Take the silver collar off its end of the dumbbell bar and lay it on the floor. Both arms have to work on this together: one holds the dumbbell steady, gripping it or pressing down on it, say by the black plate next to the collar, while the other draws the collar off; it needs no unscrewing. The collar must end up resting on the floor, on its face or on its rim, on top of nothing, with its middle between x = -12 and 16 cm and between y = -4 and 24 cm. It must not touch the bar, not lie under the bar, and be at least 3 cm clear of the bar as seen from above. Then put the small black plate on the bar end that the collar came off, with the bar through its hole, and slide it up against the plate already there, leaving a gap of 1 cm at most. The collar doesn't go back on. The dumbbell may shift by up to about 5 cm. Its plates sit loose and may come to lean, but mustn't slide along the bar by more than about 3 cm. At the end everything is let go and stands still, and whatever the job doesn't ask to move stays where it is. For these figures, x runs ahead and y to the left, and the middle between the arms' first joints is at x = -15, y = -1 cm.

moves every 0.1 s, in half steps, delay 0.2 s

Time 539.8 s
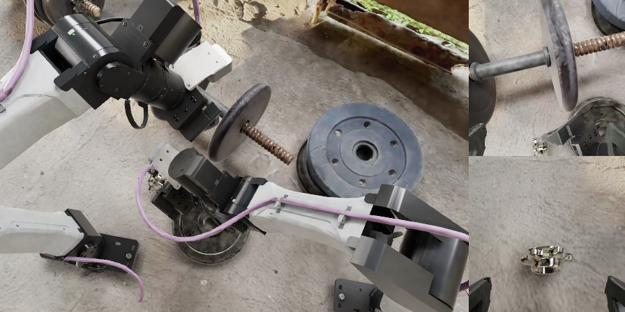C568 R470671302433563538554507584083 L490631323536589528563499422086

R560468456470522515500
R559460454469526519500
R556472458472522515500
R558466458470524515496
R561468454466524518500
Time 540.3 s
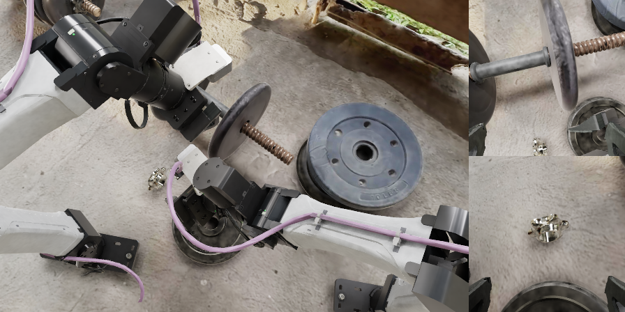C568 R480666296433564537563523574083 L490631323536589528563499422086

R557480454469520511500
R559476450468522513500 L499502496
R562476447466524516500 L501504492
R557488454469520511500 L501504492
R561482454468522513500 L503516471495502507500
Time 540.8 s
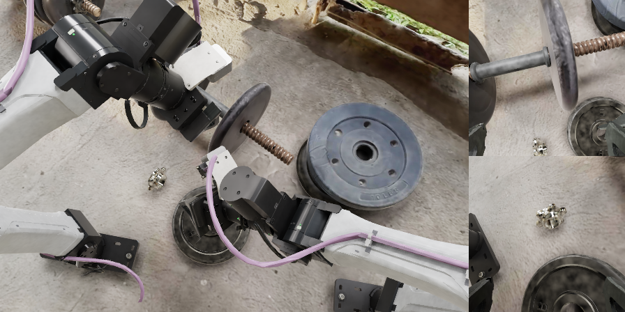C568 R490658289431562537569543558080 L490631323536589528563499422086

R563480451466524514500 L504526451494502511500
R559492454469520509500 L502526451492500511500
R558490456471520509500 L494538440490498516500
R556496460471520507500 L491542433489496520500
R562500456469520507500 L491550420487498522500
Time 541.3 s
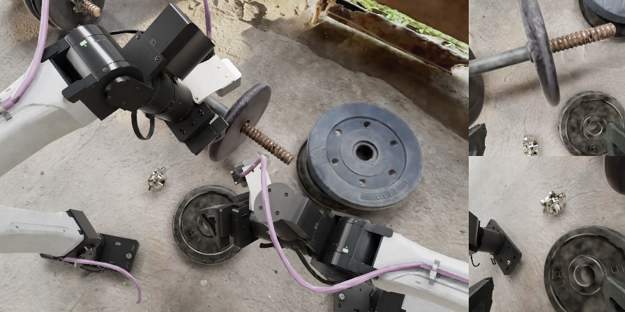C568 R498652282428559536569558543080 L493633317535591524560498420086

R564494455469522509495 L492548414488498524500
R564496455469522509495 L489548419488496524500
R564498457469524507500 L487550419488494526500
R552510471476520502500 L485542444491492522500
R552512473476520500500 L485546444490492524500
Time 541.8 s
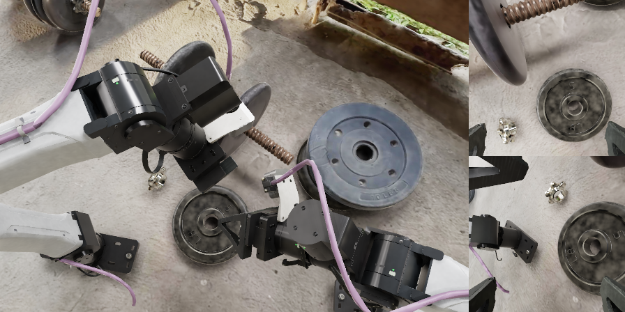C568 R507646275425557535566571526076 L495639301526595515556498417086

R556512473474522500500 L486548439490494524500
R564504467472524504500 L486554427488496526500
R553506475478520502500 L484546442492496524500
R553506477478520502500 L485546444492494524500
R557504475476522502500 L486548437490494524500
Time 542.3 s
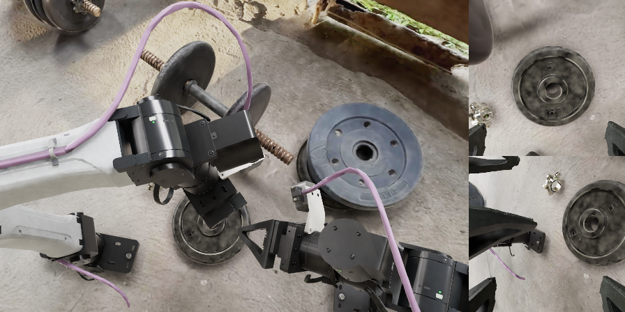C568 R514641269424556534562578508076 L497646288517598508555497417086

R562498470474524504500 L488556429488496526500
R564488469475526508500 L491572433488498526500
R563484474475528508500 L493580446489496522500
R556488481477526506500 L496576460493496517500
R547498490482522501500 L502568475496496511500
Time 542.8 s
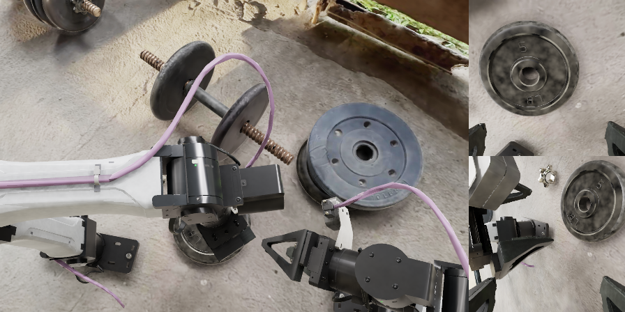C568 R523638261423555533555583490076 L498656275504600501555499416086

R538502500488520500500 L506558487499496506500
R531502503494516499500 L503554495499496504500
R525500502496512501500 L499548496
R523496502498510500500 L495542497
R521496503500508500500 L493534497501500506500
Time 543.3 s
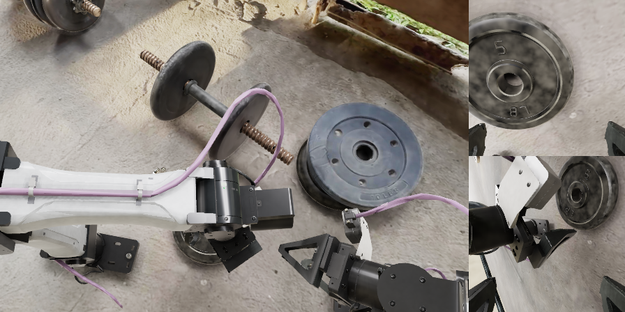C568 R528637259425557534553582478076 L501666273502600499556498417086

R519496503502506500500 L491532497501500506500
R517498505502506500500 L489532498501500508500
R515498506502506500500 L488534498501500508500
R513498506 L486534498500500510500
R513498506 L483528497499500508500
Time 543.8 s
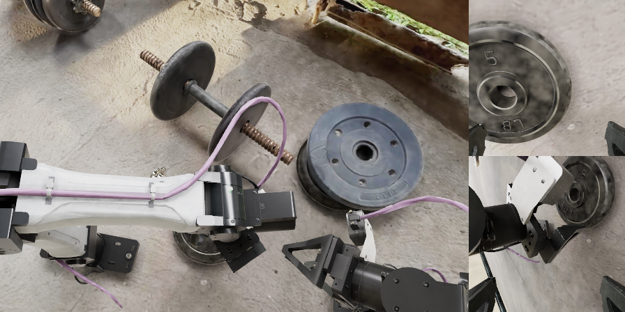C568 R529637259426557534552582476076 L503670273503600499556498417086

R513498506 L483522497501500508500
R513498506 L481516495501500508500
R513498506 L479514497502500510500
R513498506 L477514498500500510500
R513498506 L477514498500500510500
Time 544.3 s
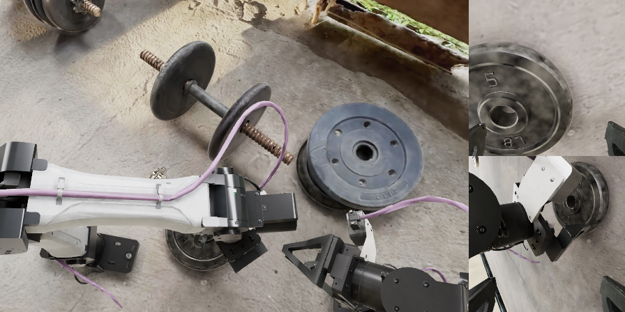C568 R529637259426557534552582475076 L504672273503600499556497417086

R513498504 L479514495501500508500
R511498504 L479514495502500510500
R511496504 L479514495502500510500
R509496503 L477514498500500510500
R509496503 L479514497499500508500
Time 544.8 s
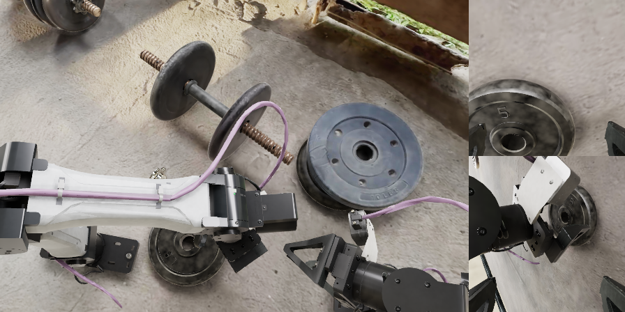C568 R529637259426557535552582475076 L504672273503600499556498417086

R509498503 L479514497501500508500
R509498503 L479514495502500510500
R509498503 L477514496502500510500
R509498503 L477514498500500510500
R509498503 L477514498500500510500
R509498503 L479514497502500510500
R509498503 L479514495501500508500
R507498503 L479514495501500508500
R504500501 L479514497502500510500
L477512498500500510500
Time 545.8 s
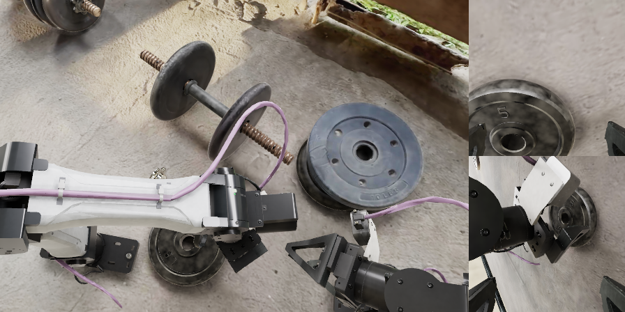C568 R530636259426557536552582475076 L504672273503600499556498417086

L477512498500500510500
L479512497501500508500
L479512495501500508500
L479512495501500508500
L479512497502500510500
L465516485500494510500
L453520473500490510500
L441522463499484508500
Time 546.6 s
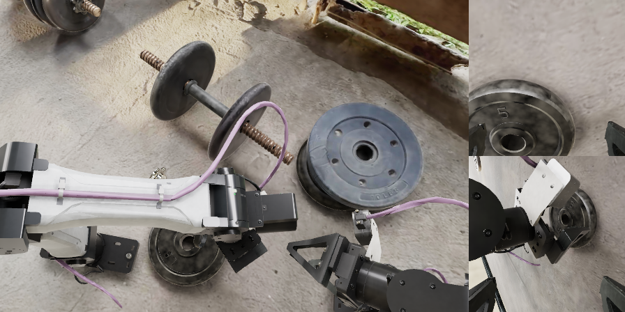C568 R530636259426557536551582476076 L504672273503600499556498417086

L443514459501482506500
L452504465502482500500
L466500477502484500500
L467504483502486502500
L467504485501488504500
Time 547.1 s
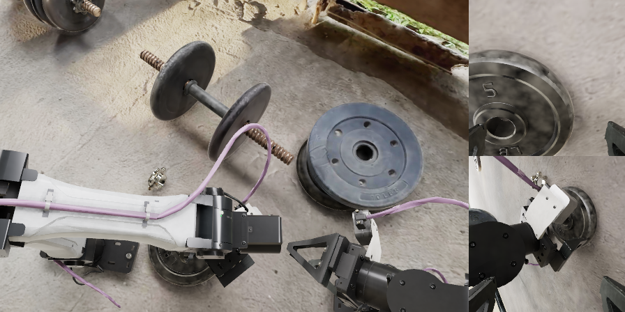C568 R530636259426557536551582476076 L497675266500600499561499421086

L465506483501490504500
L465504485501490504500
L467504487503490504500
L466504487503492504500
L466506487503492504500
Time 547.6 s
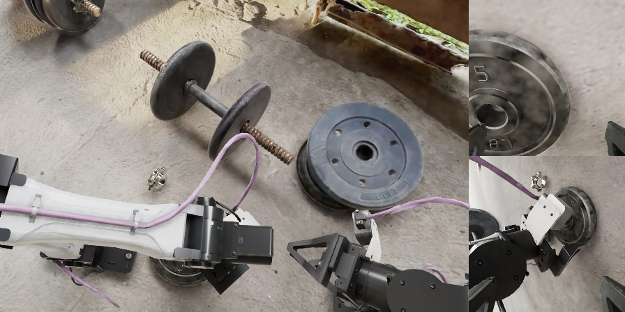C568 R530636259426557536551582476075 L494676263501600498566498425086

L468504491501494504500
L475504496501494504500
L477502498
L478504500
L478504500
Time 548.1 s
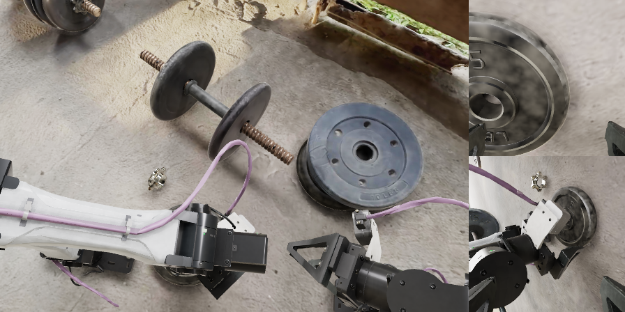C568 R530636259426557536551582476075 L493676261501600498568498427086

L478504500
L476504500
L476504500
L476504500
L476502500
L476502500
L480502499
L482502499
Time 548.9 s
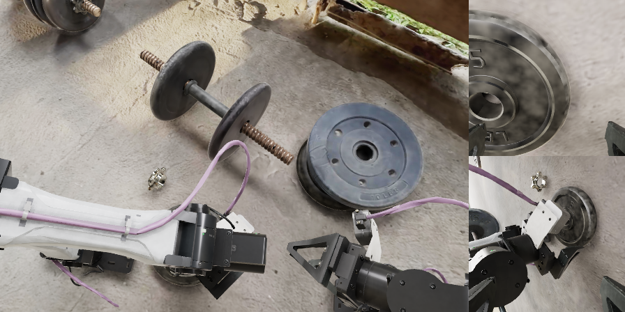C568 R530636259426557536551582476075 L492676261501600498569498428086

L482502499
L482502499
L482502499
L484500501
L486500502
L486500502
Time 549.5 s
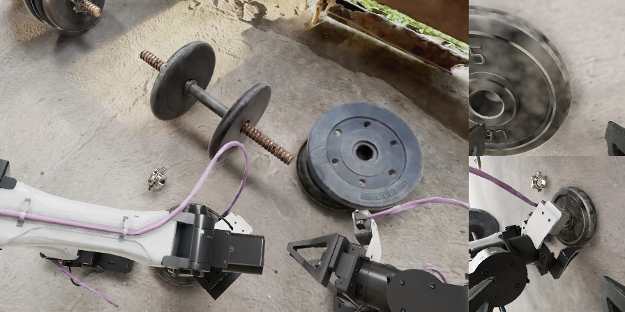C568 R530636259426557536551582476075 L492676261501600498569498428086

L486500502
L486500502
L486500502
L488500502
L490500502
L494500501
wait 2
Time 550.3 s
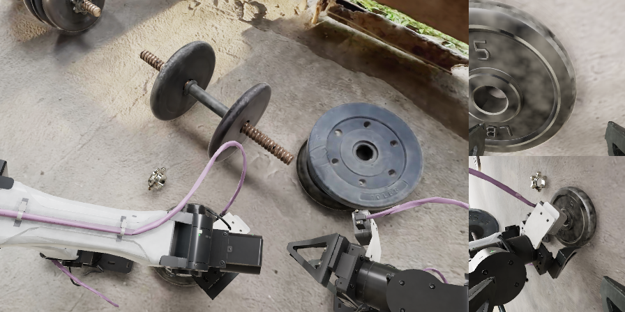C568 R530636259426557536551582476075 L490676261499600498569499428086

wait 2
L502512502
L504524501
L506536501
L512542502
L514546502
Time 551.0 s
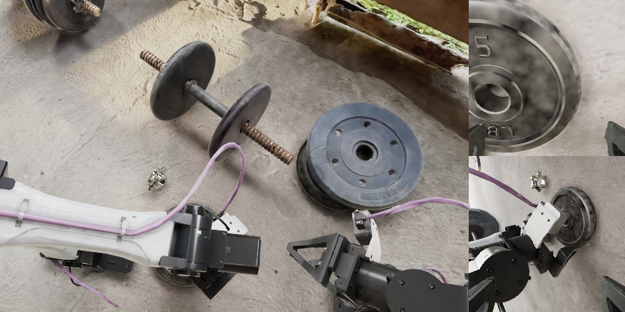C568 R530636259426557536552582476075 L489678261499600498569500428086

L514546502
L514546502
L514542502
L514538502
L514532502
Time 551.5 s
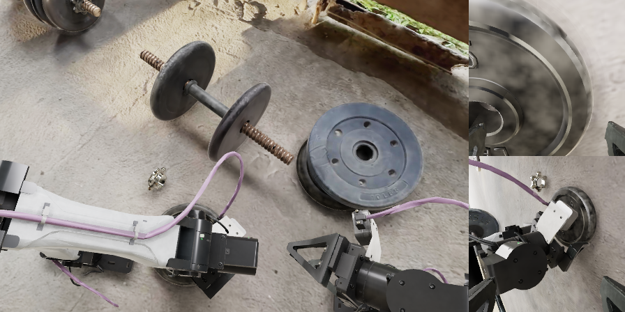C568 R530636259426557536552582476075 L488685261498600498569500428086

L514530502
L512528502
L511528502
L508526501
L508524501
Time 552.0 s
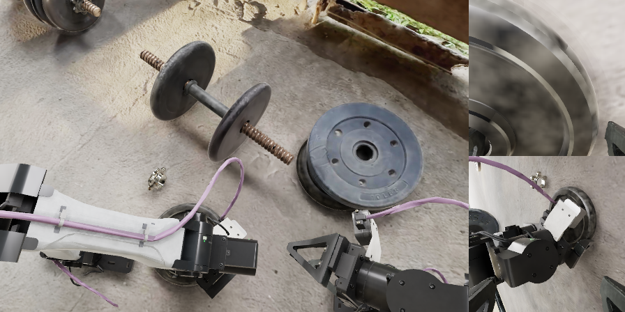C568 R530636259426557536552582476075 L489689261499600499569499428086

L506522499
L504522499
L504522499
L502522500
L504522499
L504520499
L504520499
L504520499
L504520499500502502460
L504520499500500502460
L509518494498500500460
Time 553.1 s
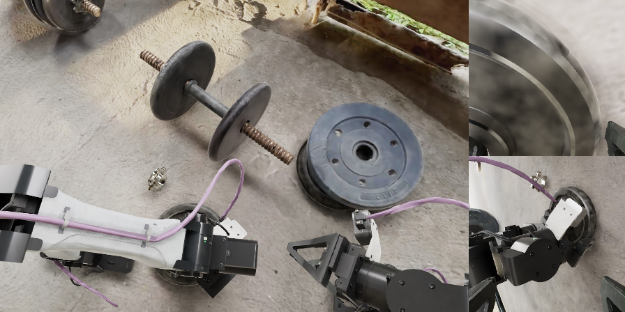C568 R530636259426557536552582476075 L489690262499600501569501428079

L509518494498500500460
L507518495498500500460
L509518494
L509518494
L509518494
L507518495
L507518495
L509518494
L509518494
L509518494
L511506494495500495490
L513492494494500491490
L519476491491502481490
L525460492490502473490
L533448489486502464490
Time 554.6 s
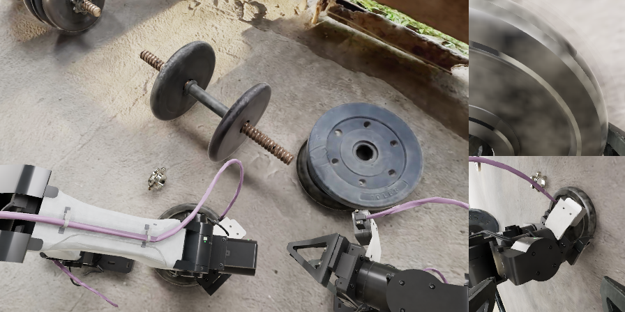C568 R530636259426557536552582476075 L489690262500600500569501428079

L542442487485500460490
R498500500 L547436488484498454490
R496502501 L549432488484498450490
R486510502500498500500 L545428489481498448490
R476518504500496500500 L543426489481498446490
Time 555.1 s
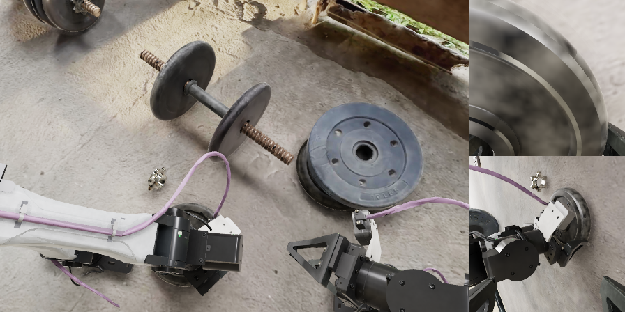C568 R530636259426557536552582475075 L488686262512599497567489426079

R459526507500492502500 L541424489479498445490
R444530507501488504500 L537424490479500443490
R434530507501486504500 L535426490479500443490
R428526504503484508500 L533426491479502443490
R424522504504482510500 L533432491481502446490
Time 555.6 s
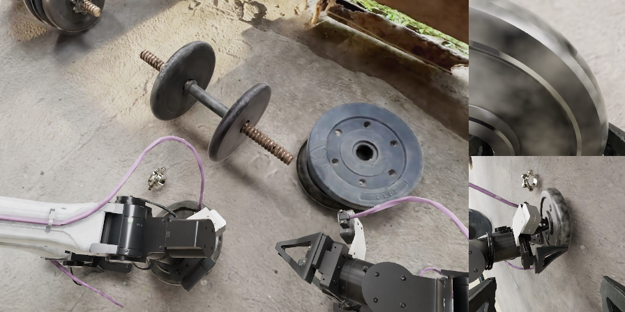C568 R526644260428560534555580475075 L486679263533594491564471429079

R424520506504484512500 L533438489481504448490
R429514510504484513500 L537444488483506456490
R434508507504486513500 L540450485486506462490
R442502507505488515500 L542456483487508468490
R456490505504490513500 L544458483489508469490
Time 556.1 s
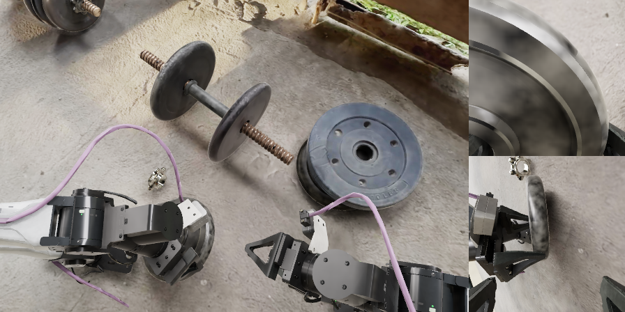C568 R515654261427562528559578479075 L483674264550586487559455432079

R462490506504492512500 L546460482489508471490
R466492505504492510500 L546460482489508471490
R470494505504492510500 L546460482488508474490
R472498504501494508500 L546460482488508474490
R474500504501494508500 L546460482490508473490
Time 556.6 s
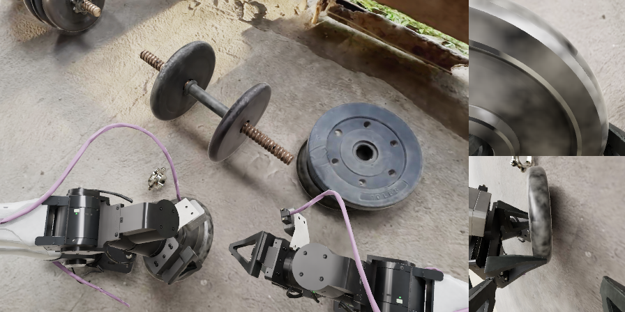C568 R509657262425561525558580482075 L483674264551585487558455432079

R478496504503494508500 L546462482490508473490
R480498503503494506500 L546460482490508473490
R480498503503494506500 L546462482490508473490
R481498505503496506500 L546462482490508473490
R485496505501496506500 L546462482490508473490
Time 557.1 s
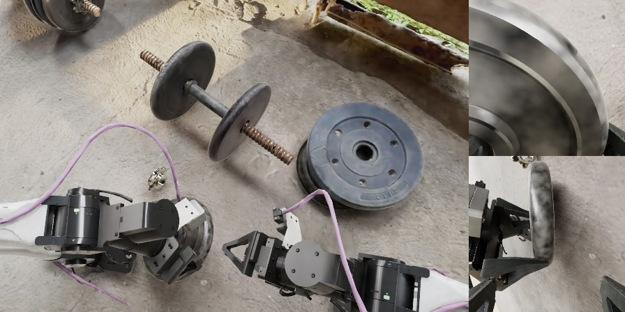C568 R506658262424560524557580483075 L483674264551585487558455432079

R488492504501496506500 L546460482490508473490
R490492504 L546460482490508473490
R492494501 L546462482490508473490
R492494501 L546462482490508473490
R492494503 L546462482490508473490
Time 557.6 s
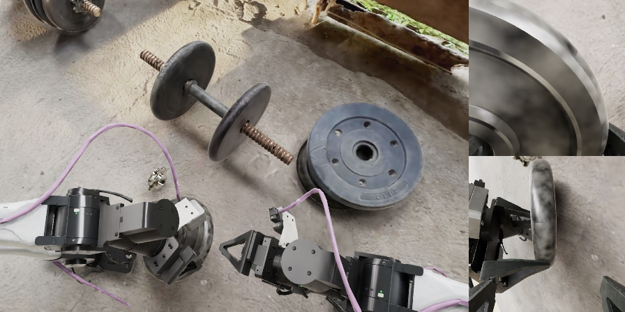C568 R505658262423559523557581483075 L483674264551585487558455432079

R492494503 L546462482490508473490
R492494503 L546462482490508473490
R492494501 L546462482490508473490
R492494501 L546462482490508473490
R494494501 L546462482490508473490
R494496503 L546462482490508473490
R494496503 L546462482490508473490
R494496503 L546462482490508473490
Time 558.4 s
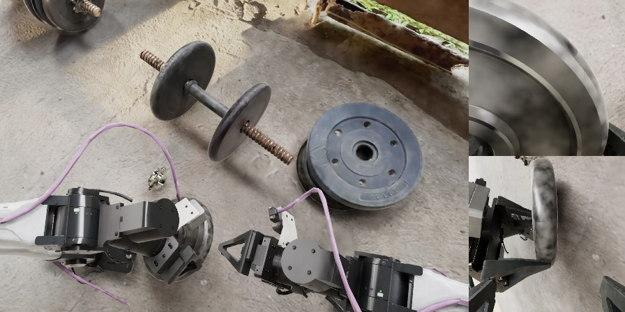C568 R505658262422559523556581483075 L483674264551585487558454433079

R496496501 L546462482490508473490
R496496501 L546462482490508473490
R496496501 L546462482490508473490
R496496501 L546462482490508473490
R496496501 L546462482490508473490
R496498501 L546462482490508473490
R496498501 L546462482490508473490
R498496500 L546462482490508473490
L546462482490508473490
L546462482490508473490
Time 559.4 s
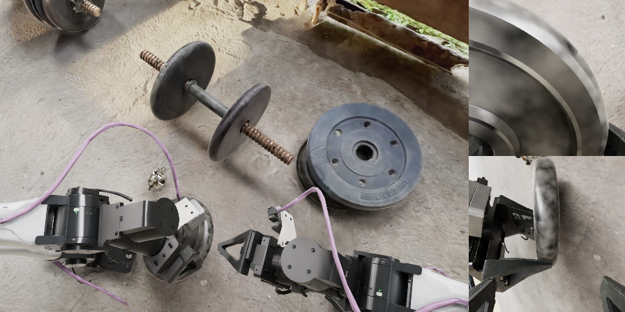C568 R505658262422558523556581484075 L483674264551585487558454433079

L546462482490508473490
R487504504501500504495 L546462482490508473490
R477508508501500508495 L546462482490508473490
R463518512502500512495 L546462482490508473490
R456520515503500516500 L545462480490508473490
R450512516503500520500 L545462480492508473490
R448504517504500522500 L546462482490508473490
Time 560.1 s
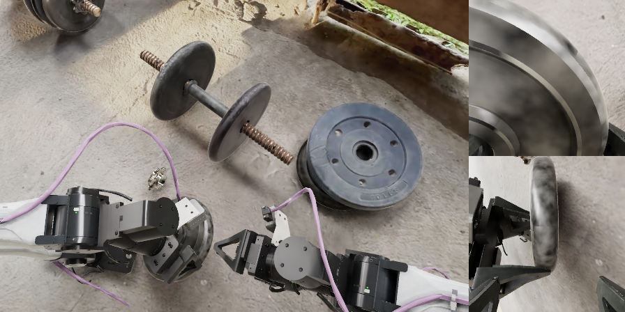C568 R501663264421558522555582484069 L483674264551585486558454433079

R450496514504500522500 L546462482490506473490
R454496514503502518500 L546462482490506473490
R460498513502502514500 L546462482492508473490
R463502510502502512500 L546462482490508473490
R471494507500502510500 L546462482490506473490
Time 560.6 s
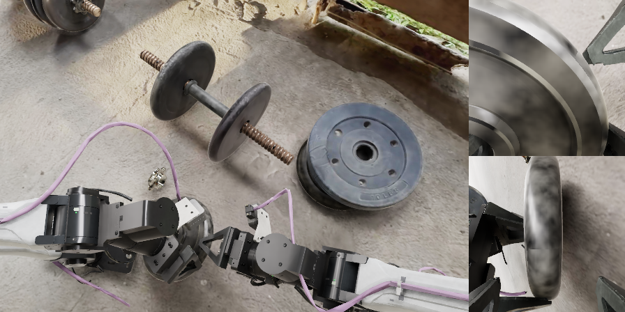C568 R494667266418553523551585485069 L483674264551585486558454433079

R473492506500502510500 L546462482490508473490
R473488508500502510500 L546462482490508473490
R471494509499502508500 L546462482492508473490
R475490506499502508500 L545462480492508473490
R475488506499502508500 L545462480490508473490
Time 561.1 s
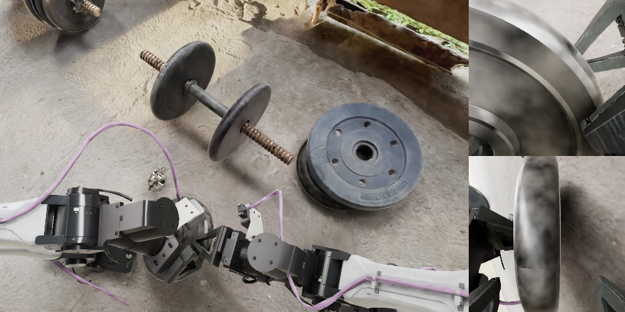C568 R490671267418552523550585485069 L483674264551585486558454433079

R475488506499502508500 L546462482490506473490
R475492506499502508500 L546462484490506473490
R477492506499502506500 L546462482490508473490
R479490506499502506500 L546462482490508473490
R481486505499502506500 L546462482492508473490
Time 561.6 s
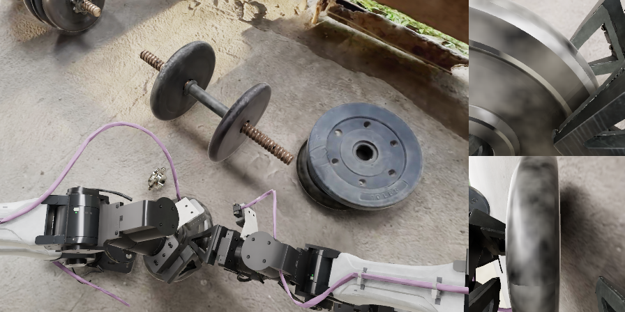C568 R488672268417551523549586485069 L483674264551585486558454433079

R484486503499502506500 L546462482492508473490
R486488502 L546462482492508473490
R486488502 L546462482490508473490
R487488504 L546462482490508473490
R486488502 L546462482492508473490
R486488502 L546462482492508473490
R486488502 L546462482492508473490
R488488504 L546462482492506473490
R488488504 L546462482492506473490
R488488504 L546462484490506473490
R488488502 L546462484490506473490
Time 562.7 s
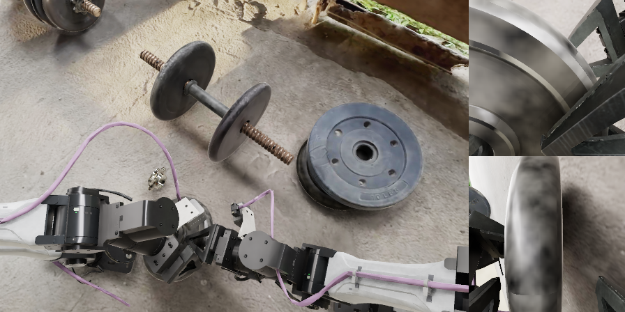C568 R487672268417551524548586485069 L483674264551585486558454433079

R488488502 L546462484492506473490
R488488502 L546462482492508473490
R490488504 L546462482492508473490
R490488504 L546462484492506473490
R490488504 L546462484490506473490
R492488501 L546462484490506473490
R492490501 L546462484492506473490
R492490501 L546462482492508473490
R492490501 L546462482492508473490
R492490501 L546462484492506473490
R492490501 L546462484492506473490
R492490501 L546462484492506473490
R492490499 L546462484490506473490
R492490499501498504460 L546462484490506473490
R492490501501500504460 L546462484492506473490
R496494501500500502460 L546462482492508473490
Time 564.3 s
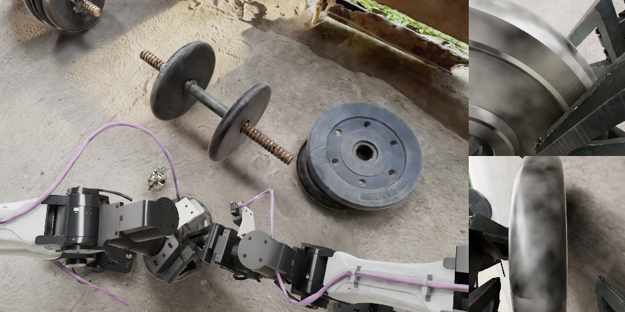C568 R487672268417550524548587484059 L483674264551585486558454433079

R498496498500498502468 L546462482492508473490
R498496498500500502469 L546462484490506473490
R498496498500500502469 L546462484490506473490
R498498498 L546462482492506473490
R498496500 L546462482492508473490
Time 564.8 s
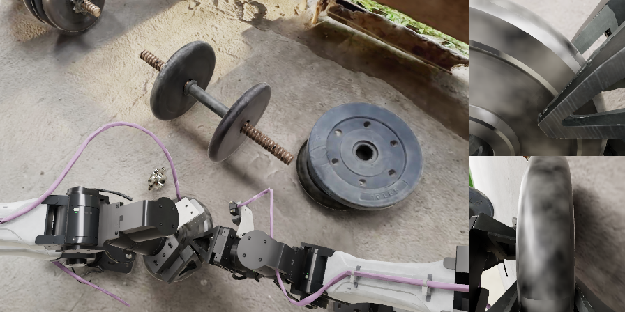C568 R486671269417549525547587485031 L483674264551585486558454433079

R498496500 L546462482490506473490
R498496500 L546462484492506473490
R498496500 L546462484492506473490
R498496500 L546462484492506473490
R498496500 L546462484492506473490
R498496498 L546462484490506473490
R498496500 L546462484490506473490
R498498500 L544464485492506475490
R498496500 L546464482492508475490
R498496500 L546462482492506473490
R498496500 L544462485492506473490
R498492500 L539468488493506479490
R498488500 L533474491495504481490
R498484500 L523482494498504486490
R498478500 L516490499501502492490
R498472500 L511496502501502496490
R498468500 L505500505504502497490
R498466500 L505502505504502499490
R498464500499500506490 L503502504
R496464501499500508490 L497492505504502499514
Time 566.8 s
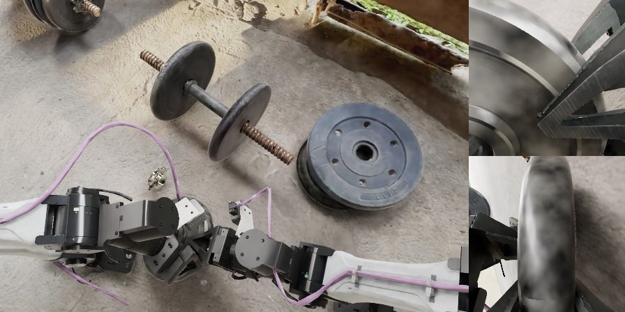C568 R486671269418552524550586486030 L483674264551585486558454433079

R496464499497500509490 L489482506504502499511
R496460499497500507490 L475456510504502499510
R496454499499500506490 L457440521507500505500
R496452499 L455452522508498509500
R497444496500500500490 L451452532514500510500
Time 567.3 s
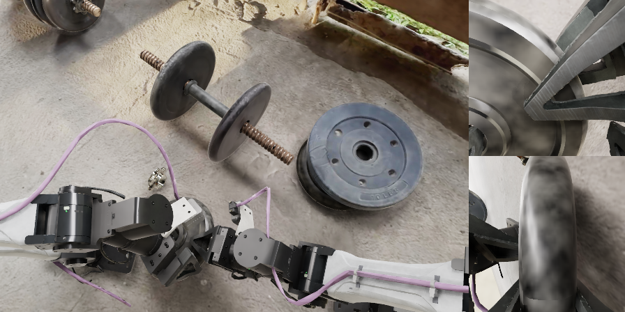C568 R487671269419554524551584484030 L482669263555582483555449433089

R497436496497500494490 L440460540517500516500
R498432498497500492490 L438462544519500517500
R500426498496500488490 L444462554527504514500
R500420498493500485490 L445470562533508513500
R500418498493500485490 L450474565534508513500
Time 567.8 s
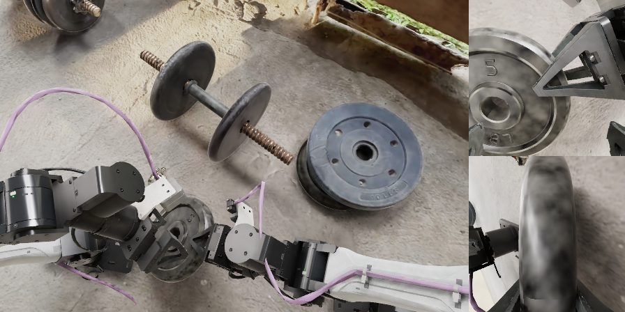C568 R487669268425562522559579481030 L478655269560579488554448433089

R500418498493500485490 L456472568536512512500
R496416499496500487490 L461474569538514512500
R492414501496498487490 L465474573538514510500
R481412505496498488490 L467474572540514510500
R473412506496498488490 L469470572540516508500
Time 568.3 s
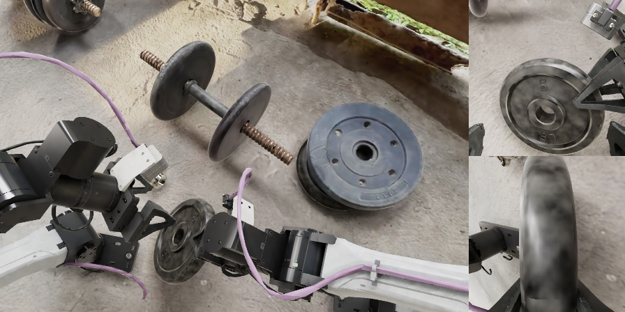C568 R489664268441579517575562476030 L472646286563578506555462426089

R470412505496498490490 L471468570538516508500
R467410507496498488490 L473466571537516506500
R467410507496498488490 L477466571537516506500
R467410507496498488490 L479466570537514504500
R463408508496498487490 L482462574539514504500
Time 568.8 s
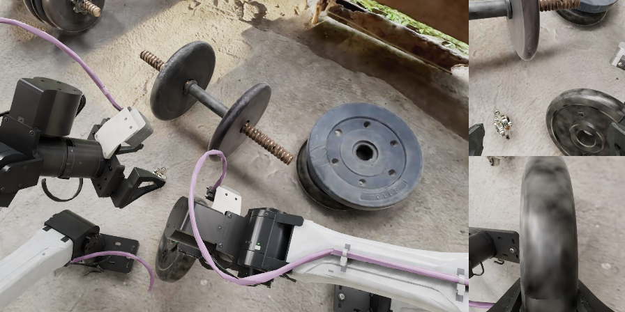C568 R485660269456589513585546473030 L469639299565573520552476418089

R461404510495498483490 L480458578539512504500
R471406507496498490490 L485468559531510505500
R480396503499498496490 L487478545525508506500
R488384502500498500490 L489486534519506505500
R498364498 L488490524513504506500
